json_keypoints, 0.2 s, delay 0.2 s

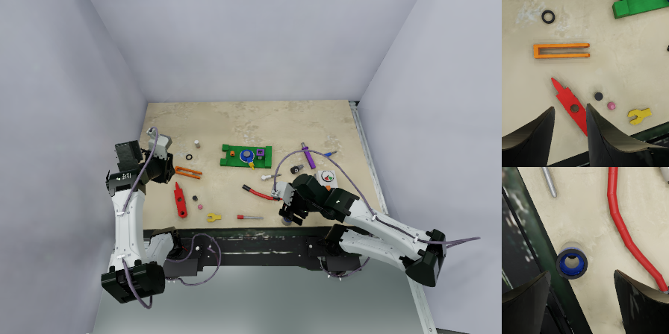R 120 -136 119, 25 53 -81, 94 -34 7, 66. L 238 303 216, 67 -25 -70, -34 -94 1, 33. Camera -163 8 966, 48 0 -88, -1 -100 -1
{"right": {"points": [90.2, -199.5, 216.5, 80.0, -121.6, 116.1, 160.6, -151.1, 121.9]}, "left": {"points": [157.2, 333.1, 299.3, 229.0, 278.3, 215.9, 247.0, 327.8, 215.5]}}

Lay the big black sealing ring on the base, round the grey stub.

{"right": {"points": [87.0, -197.5, 205.8, 71.6, -119.3, 106.3, 153.4, -146.8, 109.4]}, "left": {"points": [157.3, 333.2, 299.3, 228.9, 278.1, 216.0, 247.2, 328.3, 215.6]}}
